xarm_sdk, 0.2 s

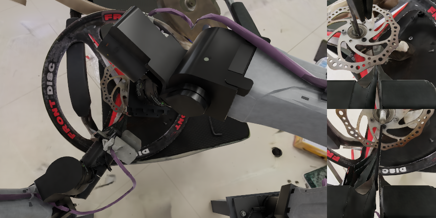R 242 30 667, 47 31 -83, 2 -94 -34, 3. L 251 67 583, 82 -57 -5, -51 -69 -51, 1. Camera 57 3 1044, 42 -8 -90, -9 -99 5
right.set_servo_cartesian([241.8, 30.1, 667.5, -157.4, -26.6, -9.2])
right.set_gripper_position(26)
left.set_servo_cartesian([250.7, 66.5, 582.9, -95.5, -58.9, -120.1])
left.set_gripper_position(15)

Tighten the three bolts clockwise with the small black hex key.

right.set_servo_cartesian([238.7, 30.1, 669.4, -158.9, -28.1, -5.3])
right.set_gripper_position(0)
left.set_servo_cartesian([250.7, 66.6, 583.0, -95.4, -58.8, -120.2])
left.set_gripper_position(17)
